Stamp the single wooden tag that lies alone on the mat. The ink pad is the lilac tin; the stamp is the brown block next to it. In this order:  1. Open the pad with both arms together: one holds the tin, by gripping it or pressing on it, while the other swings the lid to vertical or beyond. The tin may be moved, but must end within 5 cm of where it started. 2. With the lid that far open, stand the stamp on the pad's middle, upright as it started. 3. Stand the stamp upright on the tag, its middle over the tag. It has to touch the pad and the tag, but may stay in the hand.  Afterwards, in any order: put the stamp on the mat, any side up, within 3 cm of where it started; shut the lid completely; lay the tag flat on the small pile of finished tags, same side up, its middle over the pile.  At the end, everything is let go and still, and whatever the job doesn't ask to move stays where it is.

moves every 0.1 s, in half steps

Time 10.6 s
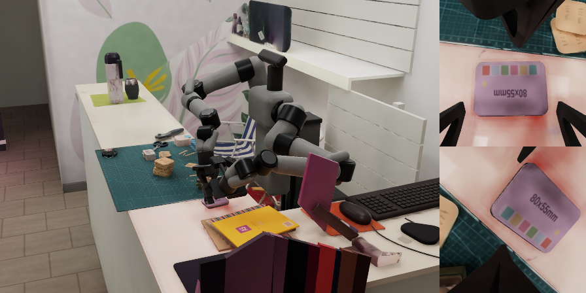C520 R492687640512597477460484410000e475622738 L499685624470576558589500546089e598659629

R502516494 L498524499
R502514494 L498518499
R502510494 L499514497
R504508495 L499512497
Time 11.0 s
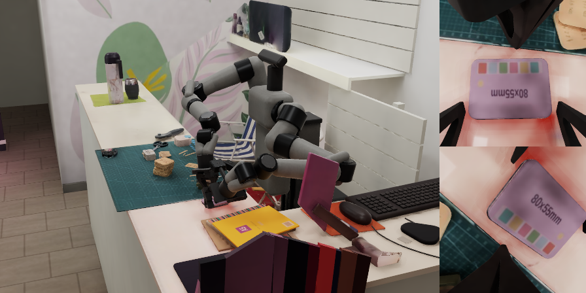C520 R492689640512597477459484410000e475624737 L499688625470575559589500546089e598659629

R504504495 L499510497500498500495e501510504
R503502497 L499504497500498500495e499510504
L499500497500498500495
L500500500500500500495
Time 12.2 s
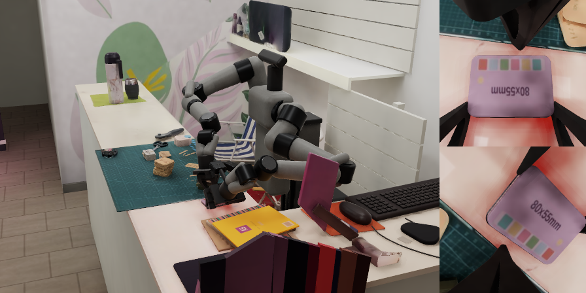C520 R493690639512596476459483410000e475624737 L499689624469575558588500547078e599661630

R507502488499510496500
R509500488498510495500
R505498491498512495500
R506498489498510495500
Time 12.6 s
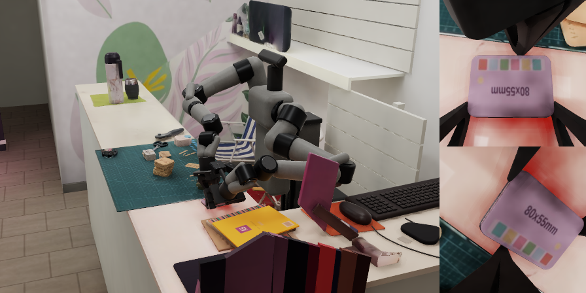C520 R494690638512596476453484413000e476626735 L499689624469576558588500547078e599661629

R509496488496506494500
R509494486495502496500
R509488486493500495500
R500500500500500500500
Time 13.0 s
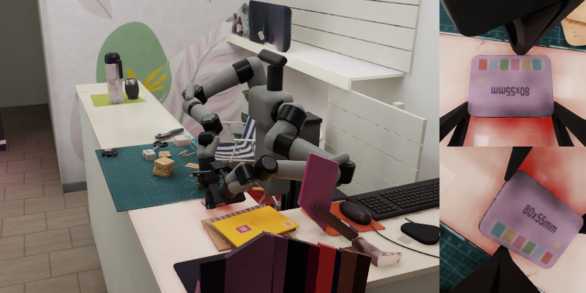C520 R494690637513596475451484414000e476627735 L499689624469576557588501547078e598661629

R500500500500500500500 L500500500
hold
hold
R501494504501494503500
R498492510501490504500
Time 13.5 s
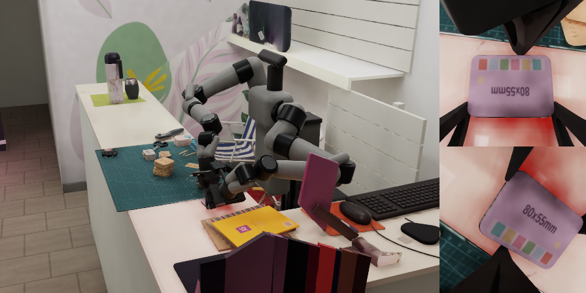C520 R494690637513596475453484413000e476626736 L499689624469576557588501547078e598661629

R494492511502490505500
R498492512503492503500
R497496508
R500498506
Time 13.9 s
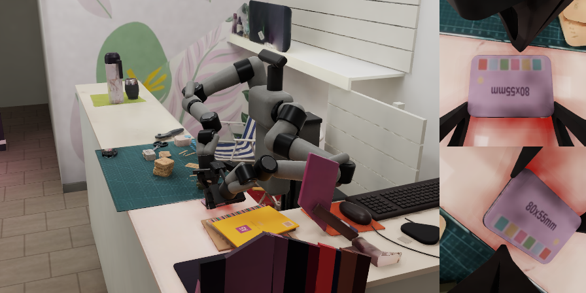C520 R493689638512596475457483411000e475625736 L499689624469576558588500547078e598661629

R501500504
R501500504
R501500504
R502500505
R501500504
hold
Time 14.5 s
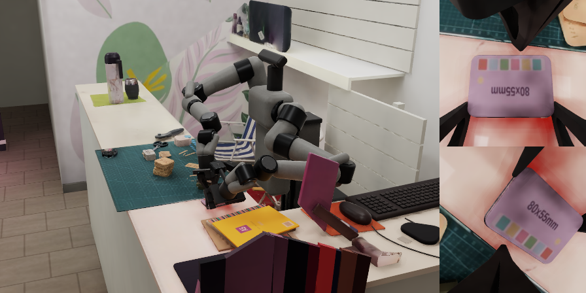C520 R493689639513596476457483411000e475625737 L499689624469576558588500547078e598661629

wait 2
R502500501
R503502499
R504502495500504500500
R505502491499508497500
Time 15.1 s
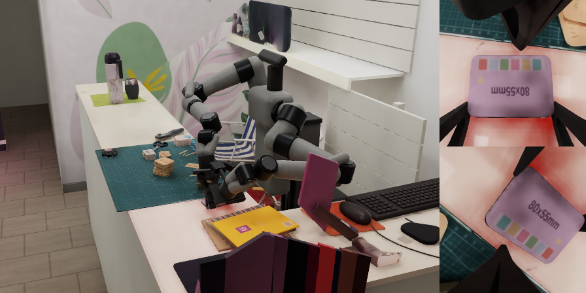C520 R493689639512596476456484412000e475625736 L499689624469576558588500547078e598661629

R506502489498510495500
R507500488498508495500
R506500489498508495500
R504496489495506496500
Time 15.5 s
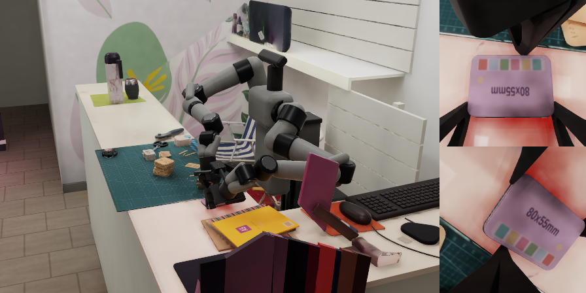C520 R494690638513596476453484413000e476626735 L499689624469576558588500547078e598661629

R502492488495504496500
R503486486492504497500
R504480484492502497500
R505474481489502496500
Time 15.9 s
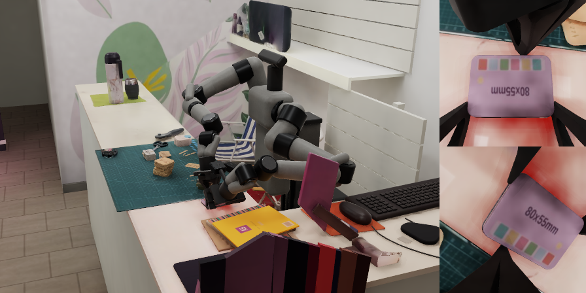C520 R494690637514596474451484414000e475627736 L499689624469576558588500547078e598661629

R506468479486502493500
R508468477484502492500
R511466476481500493500
R510462478479498492500
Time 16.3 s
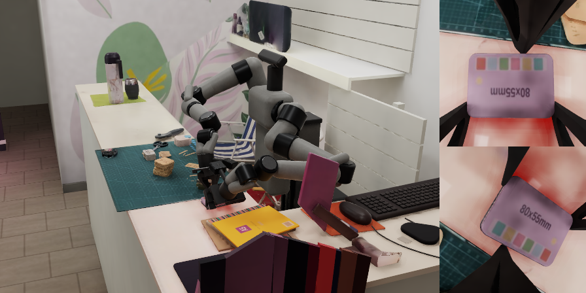C520 R494687637517594469449481416000e475629738 L498689623469576557588501547078e598661629

R510458478477498492500
R505468493481498493500 L501500504
R500482506485500495500
R493494512493500495500
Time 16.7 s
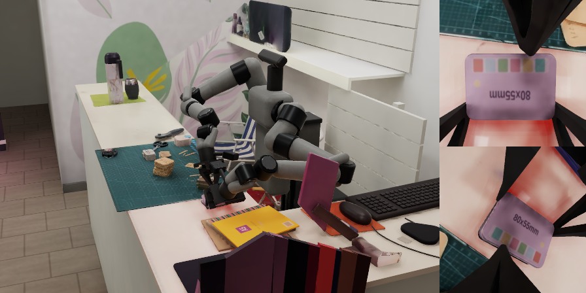C520 R496682636521588459451473417000e473631743 L498689624469576558588500547078e598661629

R485504512497502497500
R490502509497502497500
R495504509495502496500
R495504507495502496500
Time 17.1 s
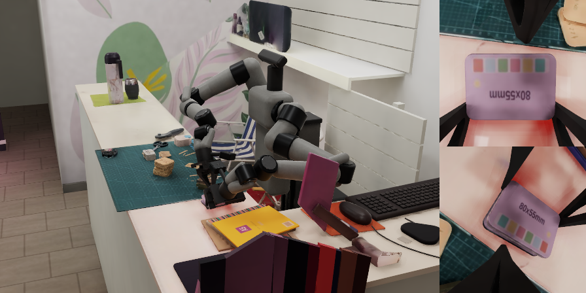C520 R494684638522588457450473418000e473632747 L498689624469576558588500547078e598661629

R493506508
R494506506
hold
hold
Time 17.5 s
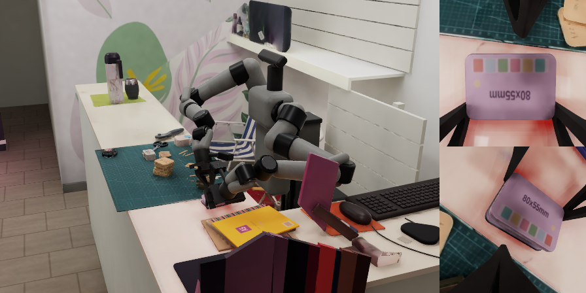C520 R493685639523587457449473418000e472633748 L498689624469576558588500547078e598661629

R501496498
R501496498
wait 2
R505510498497502497500
R509522499495504496500
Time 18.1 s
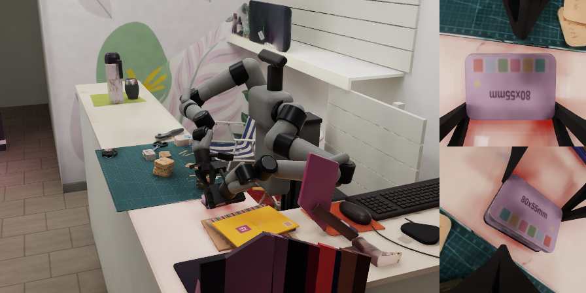C520 R493685639523586455448471420000e472634749 L499689624469576558588500547078e598661629

R510518495495508492500
R511512493494510487500
R509502486490510486500
R510496484490510486500
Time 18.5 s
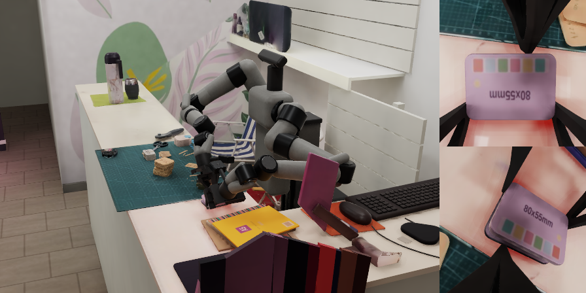C520 R496688637527581449442471424000e473640750 L499689624469576558588500547078e598661629

R508486484486508486500
R507482486482506485500
R509472480479508482500
R509466476476510478500
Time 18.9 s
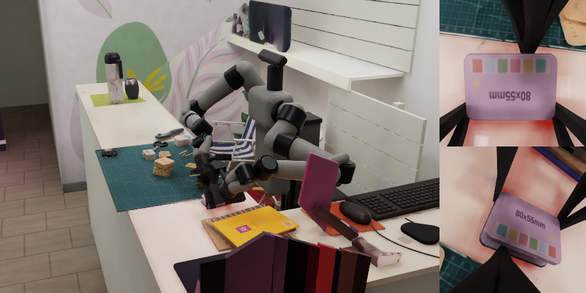C520 R496685635532572439434471431000e474647753 L499689624469576557588501547078e598661629

R517462464475510476500
R522468463477510475500
R526478458481508476500
R527484455481508476500
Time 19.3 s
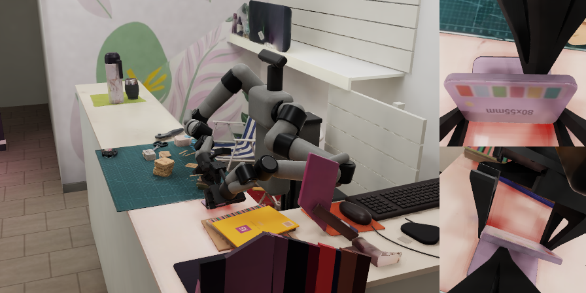C520 R501680628538556427425472440000e477657752 L499689623469576557588501547078e598661629

R526492456484506479500
R521498461490506481500
R514498469494504487500
R510498478495504490500
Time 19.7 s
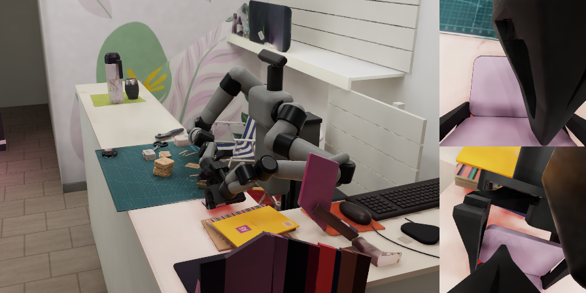C520 R505680622541547422421476444000e480663748 L499689624469576558588500547079e598661629

R499494497503500499514
R490492511508498507506
R478488532517494517500
R469484550526490522500
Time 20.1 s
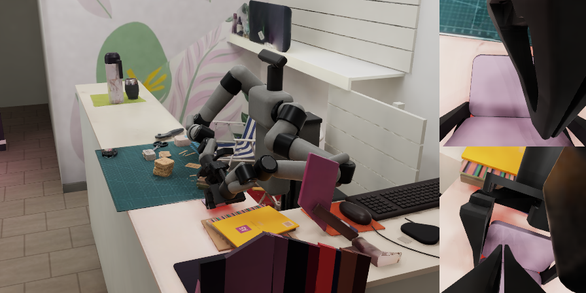C520 R504678625540555427424476440002e478658748 L499689624469576558588500547079e598661629

R460486558531490526511 L499500497500500500514
R461486556530490528511 L499500497500500500512
R469488550528490527514 L502496494499498502508
R472492547529490525509 L503492491
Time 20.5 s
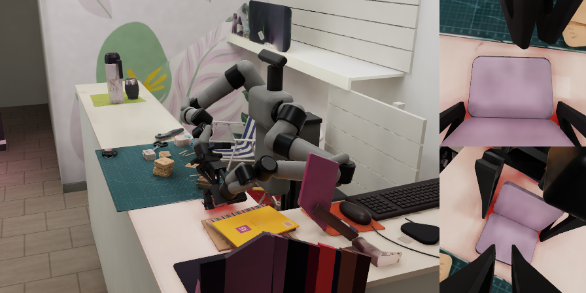C520 R497676636534575442433476430017e473642751 L499690624470575558589500546089e599661630

R478496543531490526513 L505484485499494504500
R482500538532490529509 L510476478499492504500
R481500534530490528513 L512468472501488504500
R479500533530490528509 L515468471502488505500
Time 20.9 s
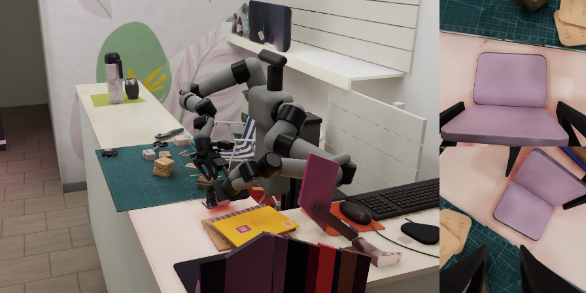C520 R494676643524588459442480421031e472628749 L500686622467575557587502549089e600662631

R479500533530490528513 L515466465502486507500
R481498534530490528509 L515466465500486506500
R479496533530492528513 L516470468501484509500
R480498531528492527509 L514476469501482509500
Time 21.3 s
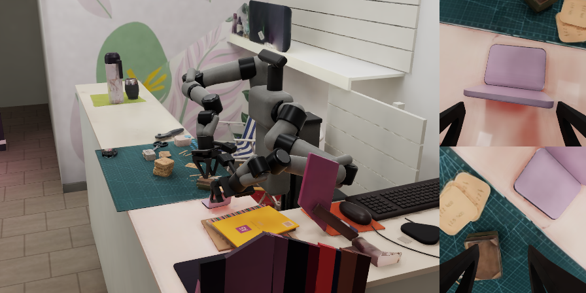C520 R491676650508598482453488412048e475613745 L503679616458573554582506557089e602664634

R485496518517496517505 L511488476502486507500
R488498515514496514509 L508492477500486506500
R487500519518496515509 L511494476502484507500
R487498519517496517505 L509494476501484509500
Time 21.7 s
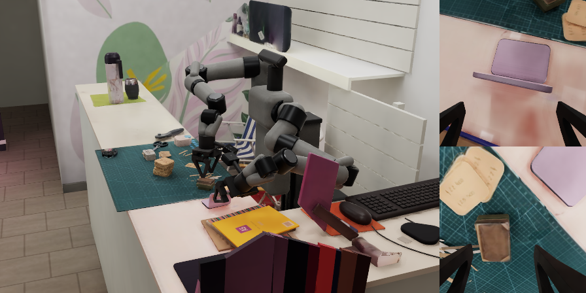C520 R489676654498600494457494410058e478606742 L505678613451571551577509563089e603666637

R491494512512496513500 L507496481500486506500
R491498514513496511506 L506496483500488506500
R488500515515496512506 L506496483500488506500
R491498514514496514500 L506496483500490506500
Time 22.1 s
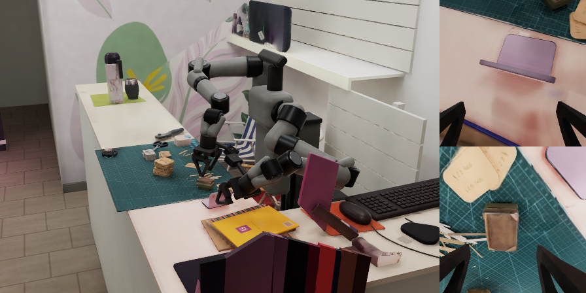C520 R488675657490600502460498408063e480602740 L506678611445569548573511568089e604668639

R493498508509498510500 L502494488499492504500
R497498503 L501496492
R495500502 L500496494
R495502502 L500498494
R495500502 L500496494
R495500502 L500496494
R495500502 L500496494
R495500502 L500496494
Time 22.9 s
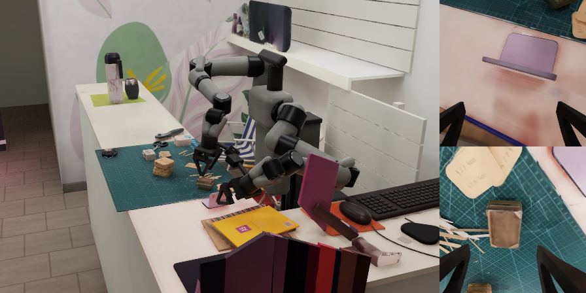C520 R488675657488599504462499408063e482600739 L507678610444568547572511569089e605668640

R495500502 L500496494
R496500501 L499498496
hold
hold
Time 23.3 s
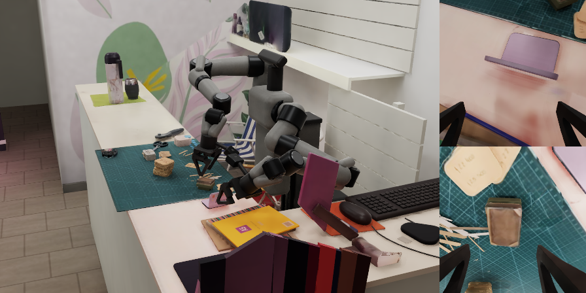C520 R487675658487599505461500408063e482600738 L507677610443568546571512570089e605668640

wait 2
R500508500
R500518500
R502536501500498500495
R501548498498498499495
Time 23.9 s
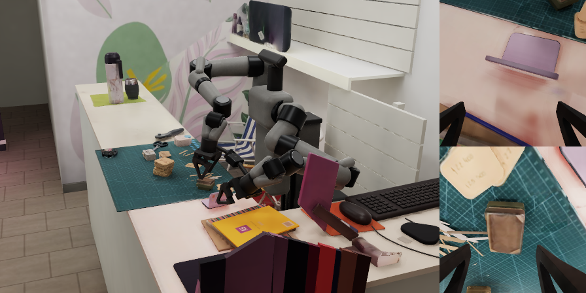C520 R487680658486599506462500407060e482602737 L507677610443568546571512570089e605668640

R503548499499498497494
R503540497
R501522496498500499488
R503510497498500499488
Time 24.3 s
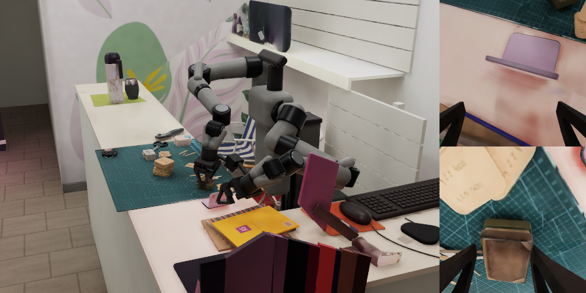C520 R487686658487599506463501407048e480605736 L507677610443568546571512570089e605668640

R499500496497500501488
R499500496497500501488
R501500496498500499488
R501500498498502499488
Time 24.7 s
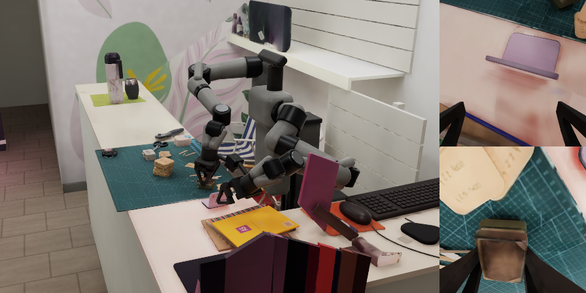C520 R487686658487599506463501407036e480605736 L507677610443568546571512570089e605668640

R501500498498502499494
R501500498498500499494
R503482492498500499494
R504464489498500499504
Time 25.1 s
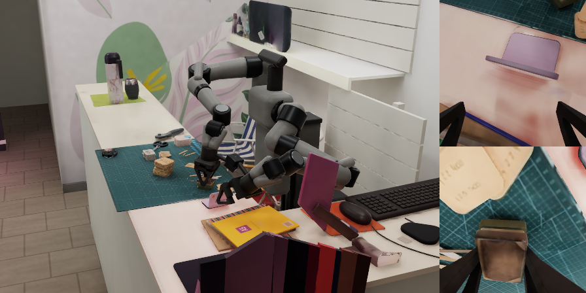C520 R487685658487599506463501407036e481605736 L507677610443568546571512570089e605668640

R508458477
R510460467
R510480478
R509490488
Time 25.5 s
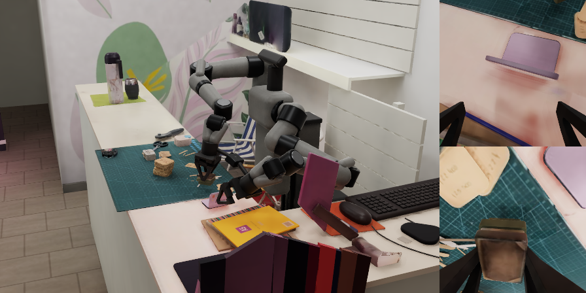C520 R488679654486599505462500407036e482603734 L507677610443568546571512570089e605668640

R505498498
R505498498
R505498498
R503498499
R503498499
R503498499
R503498497
R503498497
R503496499
R503498499
R503498497
R505498491498494499500
R505498487498490499500
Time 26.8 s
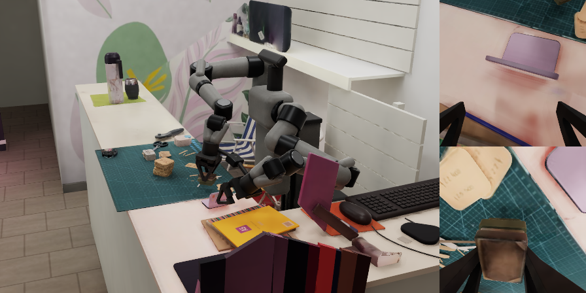C520 R489680654487599505465500406036e482603734 L507677610443568546571512570089e605668640

R508500473498478499500
R507500462498468499500
R513500458500464500500
R512502460500464500500
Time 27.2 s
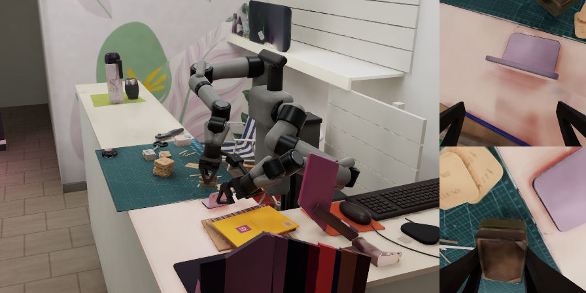C520 R490680647486599502486500401036e483604731 L507677610443568546571512570089e605668640

R515502459498464499500
R513502458498464499500
R513502458498466499500
R515500459498464499500e511506474
